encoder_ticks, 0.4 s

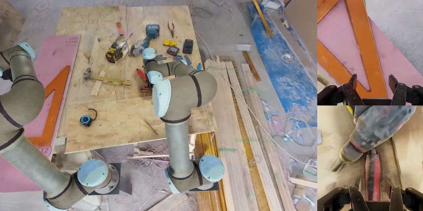R joints 103 -59 96 -128 -90 -71, 587 4 19, 0 0 -100, -100 10 0, 52. L joints 124 -60 73 -103 -91 76, 504 756 169, 0 0 -100, 67 74 0, 67. Camera -139 -20 1036, 49 -2 -87, -4 -100 0
3219,1376,3140,593,1020,1239,52,3456,1367,2880,874,1017,2918,67

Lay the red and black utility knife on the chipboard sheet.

3218,1391,3149,571,1020,1237,48,3456,1367,2880,874,1017,2918,66
